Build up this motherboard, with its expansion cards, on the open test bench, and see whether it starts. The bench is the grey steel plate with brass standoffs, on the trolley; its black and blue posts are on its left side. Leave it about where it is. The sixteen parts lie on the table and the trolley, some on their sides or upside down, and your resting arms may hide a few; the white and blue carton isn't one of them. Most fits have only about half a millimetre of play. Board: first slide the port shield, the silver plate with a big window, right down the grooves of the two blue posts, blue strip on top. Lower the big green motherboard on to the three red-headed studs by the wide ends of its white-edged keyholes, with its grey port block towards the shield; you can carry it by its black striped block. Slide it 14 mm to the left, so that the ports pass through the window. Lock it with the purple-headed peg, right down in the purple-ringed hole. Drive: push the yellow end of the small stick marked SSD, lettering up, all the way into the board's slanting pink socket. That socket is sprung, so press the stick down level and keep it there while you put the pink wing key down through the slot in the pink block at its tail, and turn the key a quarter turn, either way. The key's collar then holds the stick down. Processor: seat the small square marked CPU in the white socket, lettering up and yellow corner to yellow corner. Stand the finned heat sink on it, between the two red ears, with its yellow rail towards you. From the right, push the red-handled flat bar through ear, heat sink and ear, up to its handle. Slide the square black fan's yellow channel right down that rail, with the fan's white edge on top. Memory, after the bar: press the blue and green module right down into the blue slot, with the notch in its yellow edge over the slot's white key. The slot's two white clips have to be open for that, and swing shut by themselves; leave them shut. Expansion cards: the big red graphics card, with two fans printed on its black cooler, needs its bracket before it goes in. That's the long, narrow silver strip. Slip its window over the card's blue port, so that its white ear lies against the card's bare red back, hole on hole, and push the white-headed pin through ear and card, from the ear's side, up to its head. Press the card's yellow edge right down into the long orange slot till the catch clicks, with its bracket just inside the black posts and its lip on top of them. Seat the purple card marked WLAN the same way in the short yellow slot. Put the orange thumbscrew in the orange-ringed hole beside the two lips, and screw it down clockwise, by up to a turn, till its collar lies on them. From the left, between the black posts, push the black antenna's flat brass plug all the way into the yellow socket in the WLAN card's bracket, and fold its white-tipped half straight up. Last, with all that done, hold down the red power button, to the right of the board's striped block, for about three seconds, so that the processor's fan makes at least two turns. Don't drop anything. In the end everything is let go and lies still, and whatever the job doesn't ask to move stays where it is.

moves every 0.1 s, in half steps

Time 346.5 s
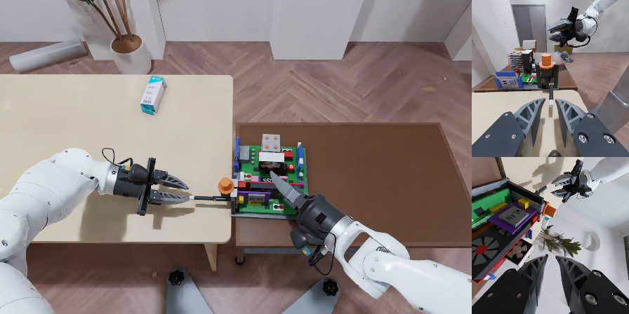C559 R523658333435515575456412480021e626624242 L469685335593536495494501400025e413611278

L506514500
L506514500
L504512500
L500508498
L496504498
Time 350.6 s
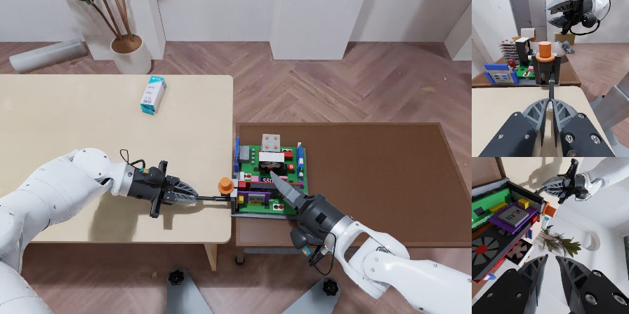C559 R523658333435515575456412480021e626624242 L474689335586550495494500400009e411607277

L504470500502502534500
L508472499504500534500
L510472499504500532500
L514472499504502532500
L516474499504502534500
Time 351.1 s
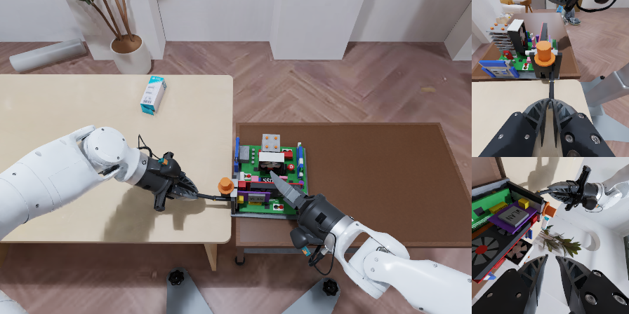C559 R523658333435515575456412480021e626624242 L475684335565575496495500400009e407595275

L518474499504502532500
L520474499504502532500e504482506
L522478499504502532500e511486513
L526478498504502532500
L528480498502502532500
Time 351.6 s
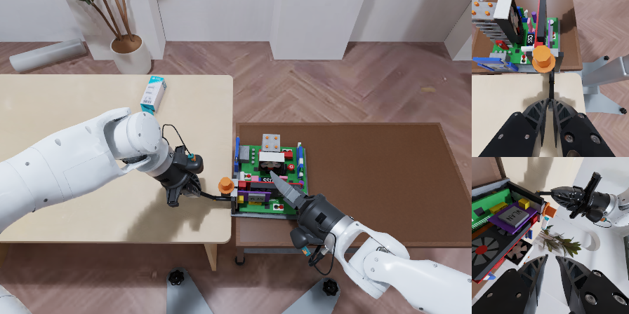C559 R523658333435515575456412480021e626624242 L477680334538592499495500400009e410589278

L530480498502504532500
L528484498504504534500
L528488498504502534500
L526492498502502530500
L522494499502502526500
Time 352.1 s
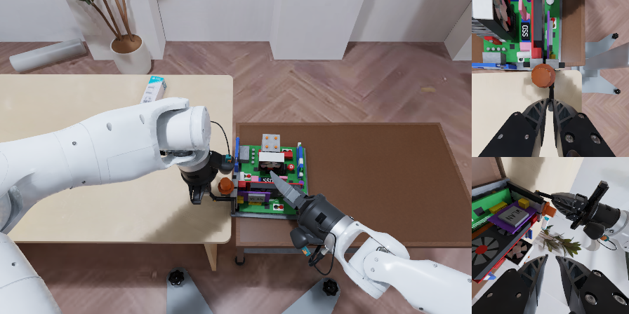C559 R523658333435515575456412480021e626624242 L483677334509600500495501400009e420584288

L516496499501502522500
L514498499501502520500
L514498499501500522500
L516498499501500522500
L512500499501502514500
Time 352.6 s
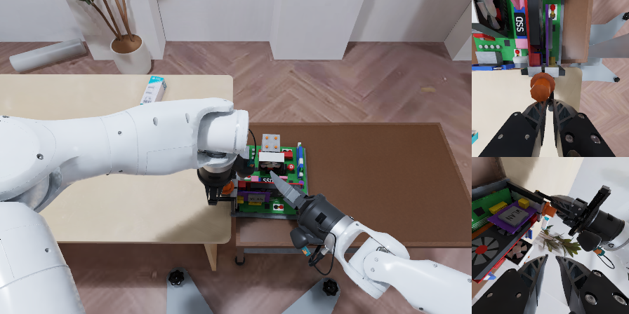C559 R523658333435515575456412480021e626624242 L486677334491600502495501400009e431580295

L504500502
Le508490501
Le506492502
hold
hold
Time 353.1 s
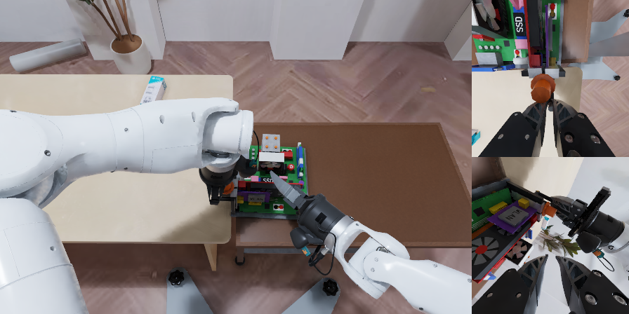C559 R523658333435515575456412480021e626624242 L486677334489599502494501400009e434579296

hold
R504500506495502492478 L500500500500500500514
R507498514493502482478 L498500500500500500512
R509490519490500477491 L500482498500500500507
R512488525488500473500 L504464498
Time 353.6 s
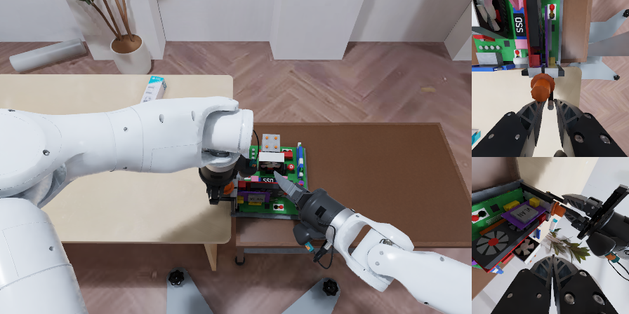C559 R525660335439530574444418488000e627622244 L487675334489599502494501400020e433577295

R514488527488500471500 L500448500502496500500e503452490
R512488527488500471500 L496442500502492500500e501446486
R512492527488500473500 L468446500504488502500
R508492528488498473500 L446456496502486500500
R505494522491498483500 L456474495500490500500
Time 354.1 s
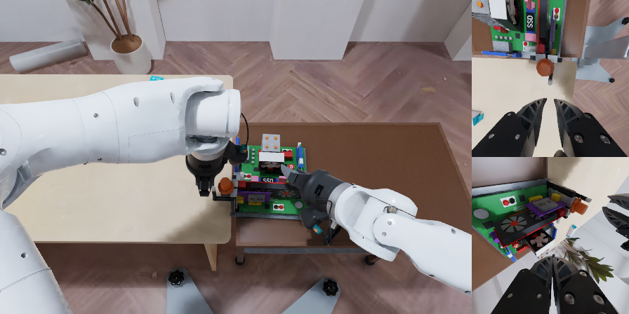C559 R529661341450554568425434497000e625619251 L480663333489599501503502400020e429568290

R508496526491498483500 L464478496502492500540
R514510531484498473500 L459476493502490500540e480468471
R515510541484496471500 L472484498502492500540e495466480
R517512543484496473500 L490492503502498502531
R519522543484496471500 L498498498500500502519
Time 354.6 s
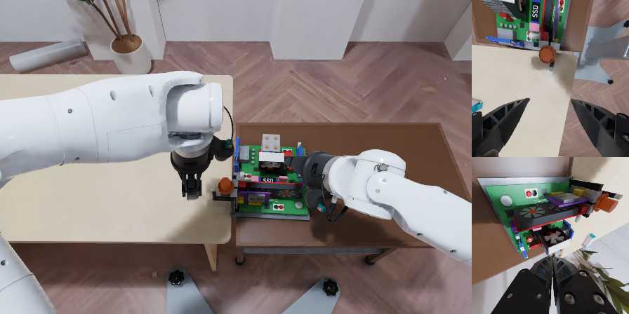C559 R534665349465575556411455504000e620618262 L474660332489599502508503400080e426563286

R517526541482496471500 L500498498500500500507
R515530537480496473500 Le514478497
R514532535482496475500e453504551 Le518474497
R512534527482494475500e453504545 L496498502
R505536520480494477500
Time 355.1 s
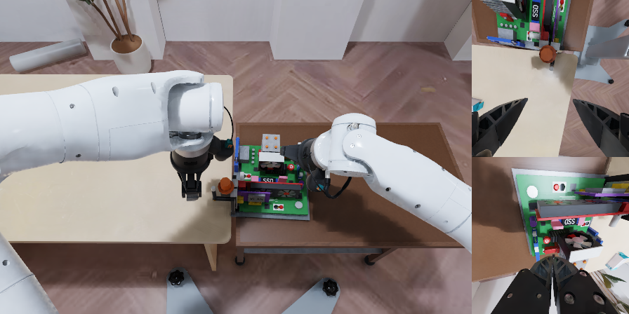C559 R539674355481589542403477505000e610618274 L474660332488599502508503400084e428561286

R501532514485496481500
R499530508489498487500 Le522472497
R498522504491498491500 Le526466496
R498518502 L494496504
R496514502
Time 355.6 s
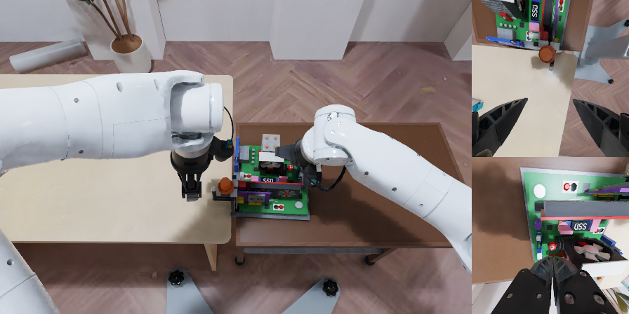C559 R539681357491594533401489505000e603618280 L474660332488599502508503400084e431557286

R498516500
R498518496 Le526472496
R498522494 Le530468496
R496522496 L494496504
R496518496
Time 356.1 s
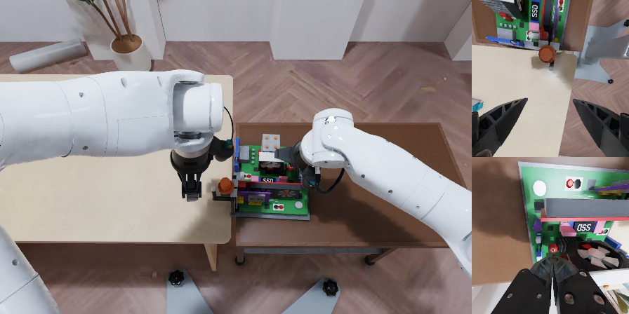C559 R539684358491594533401489505000e602619280 L474660332489599502508503400084e433554285

R498512496
R498508496 Le516486499
R498506496 Le514486499
R498506496
R498506496
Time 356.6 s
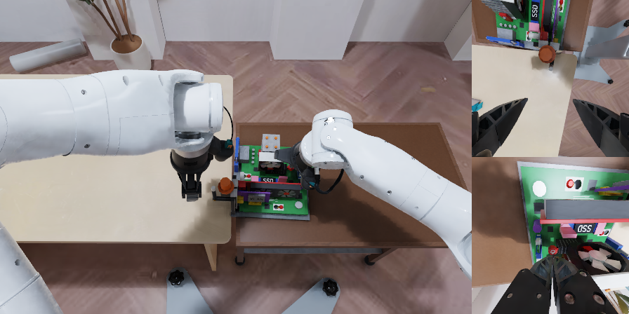C559 R539685358491594533401489505000e602619280 L474660332489599502508503400084e435553285

R498504496
hold
hold
hold
hold
R500508500
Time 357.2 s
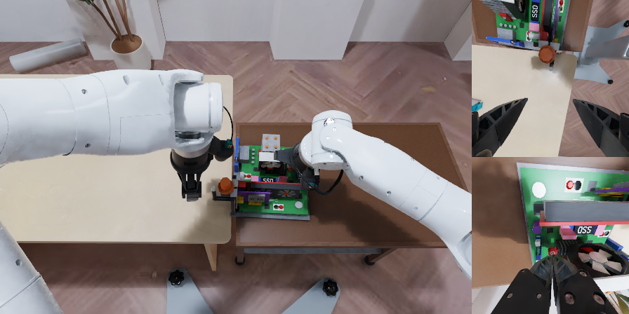C559 R539686357491594533401489505000e602620280 L474660332489599502508503400084e435552285

R502518498
R502520498
R504518500
R502510502
R502508500
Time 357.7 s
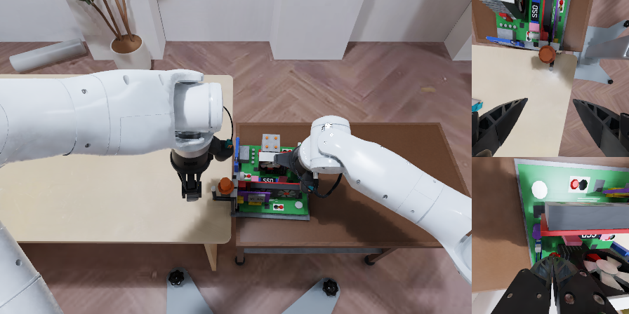C559 R539689357491594533401489505000e602621279 L474660332489599502508503400084e435552285

R500510500
R500512500
R500512500
R500512500
R502510498
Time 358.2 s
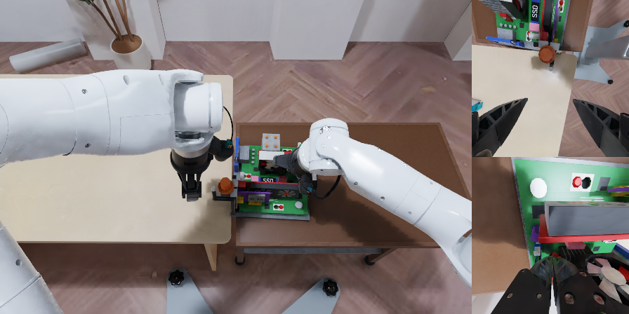C559 R539691357491594533401489505000e601622279 L474660332489599502508503400084e435552285

R502506498
R500506498
R500506498
R502506498
R502504498
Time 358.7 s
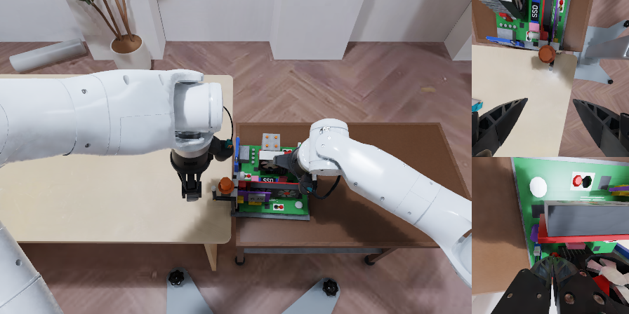C559 R539691358491594533401489505000e601622279 L474660332489599502508503400084e435552285

R502504498
R502504498
R502504498
R502504498
R502504498
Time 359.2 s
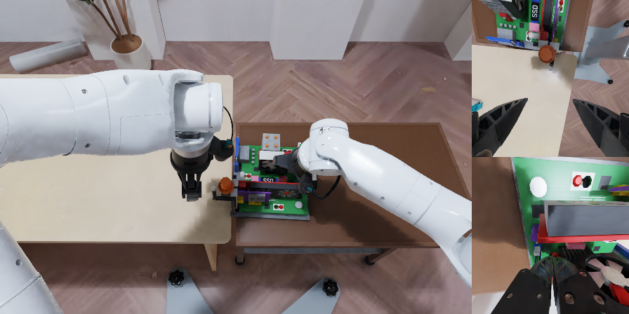C559 R539691358491594533401489505000e601622279 L474660332489599502508503400084e435552285

R502504498
R502504498
R502504498
R502504498
R502504498
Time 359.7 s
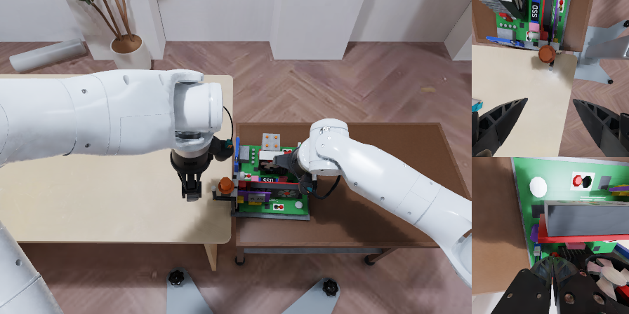C559 R539691358491594533401489505000e601622279 L474660332489599502508503400084e435552285

R502504498
R502504498
R502504498
R502504498
R502504498
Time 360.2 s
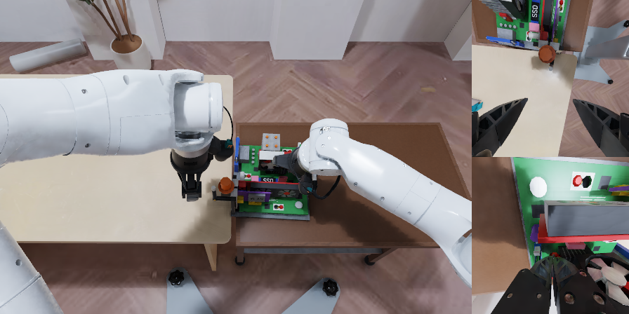C559 R539691358491594533401489505000e601622279 L474660332489599502508503400084e435552285

R502504498
R502504498
R502504498
R502504498
R502504498
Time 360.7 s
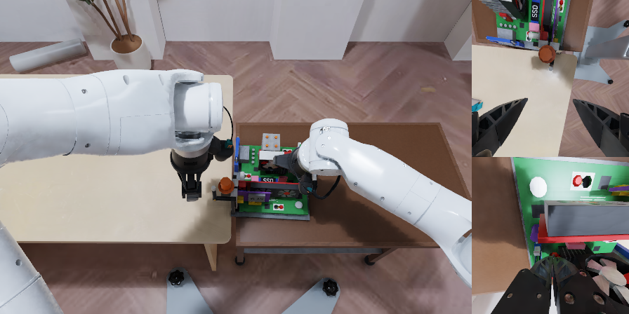C559 R539691358491594533401489505000e601622279 L474660332489599502508503400084e435552285

R502504498
R502504498
R502504498
R502504498
R502504498
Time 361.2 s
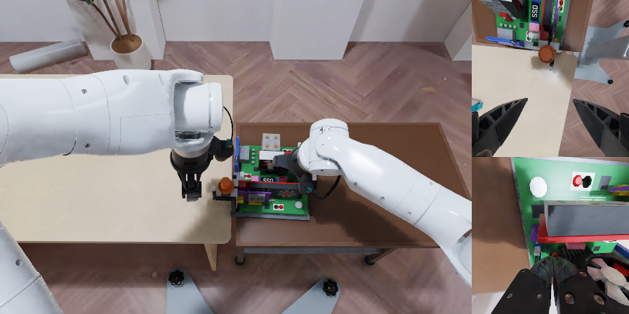C559 R539691358491594533401489505000e601622279 L474660332489599502508503400084e435552285

R502504498
R502504498
R502504498
R502504498
R502504498
R502504498
R502482498
R502460498
R500438502
R501426508
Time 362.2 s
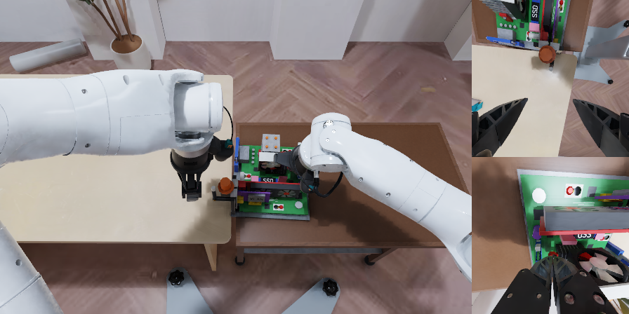C559 R539687356491595531401489505000e602620280 L474660332489599502508503400084e435552285

R503432514504500504500
R505442516505498508500
R511452519505498508500
R512454523505500508500
R514444535503500508540
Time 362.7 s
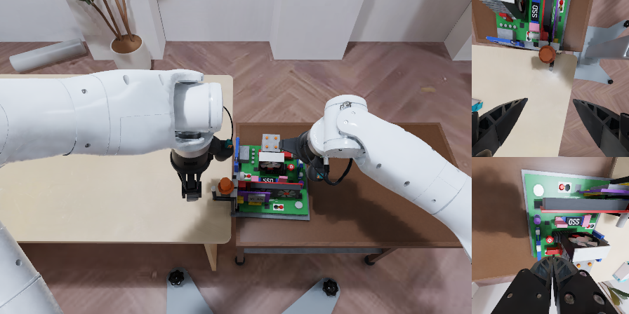C559 R540674358485594532402483503005e605616280 L474660332489599502508503400084e435552285

R521434547503500510540
R533418568505500516540
R541410577503498518540
R553432543503500516540
R544462503505500516526e542476473
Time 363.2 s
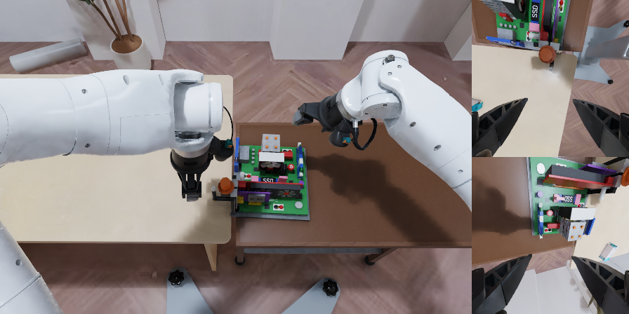C559 R547659369471590532405469501078e607609280 L474660332489599502508503400084e435552285

R541484483503500512510e548482465
R529490490
R515492491
R507496485
R511502485
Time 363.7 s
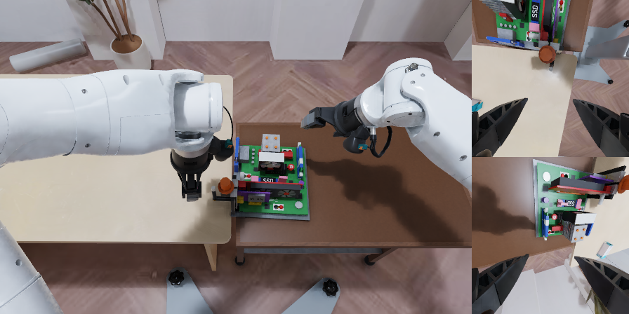C559 R552658366468589533406466501083e614608275 L474660332489599502508503400084e435552285

R509506485
R509504487e515484489
R507504487e515482489
R511498491
R508494493
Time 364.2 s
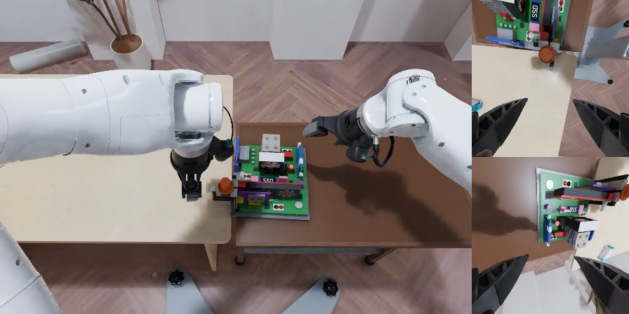C559 R554661362468589532406465501083e617606272 L474660332489599502508503400084e435552285

R506492500
R504494502
R502494502
R502494502
R502494502
R504494504
R502496502
R502496502
R502496502
R500496502
hold
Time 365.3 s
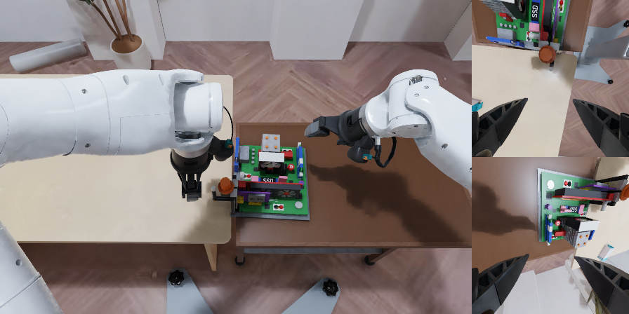C559 R554660362468589533406466501084e617606272 L474660332489599502508503400084e435552285

hold
hold
hold
hold
hold
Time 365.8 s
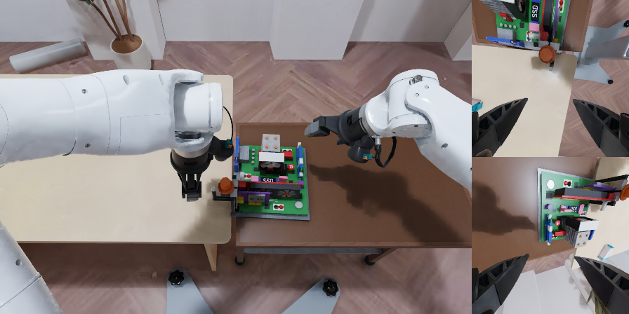C559 R554660362468589533406466501084e617606272 L474660332489599502508503400084e435552285

hold
hold
hold
hold
hold
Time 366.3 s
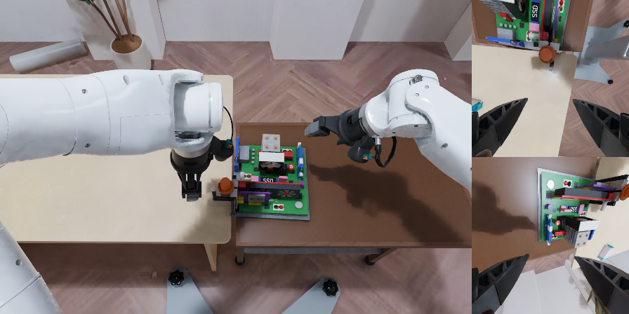C559 R554660362468589533406466501084e617606272 L474660332489599502508503400084e435552285

done
